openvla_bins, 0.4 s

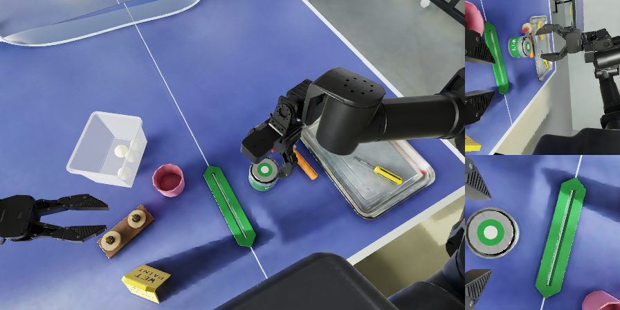R 89 23 700, -11 51 85, -68 -66 31, 92. L -280 134 549, 95 6 32, 9 89 -44, 37. Camera 756, 0 -43 -90

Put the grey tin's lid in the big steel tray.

131 144 159 128 128 128 208 128 128 128 128 128 128 84
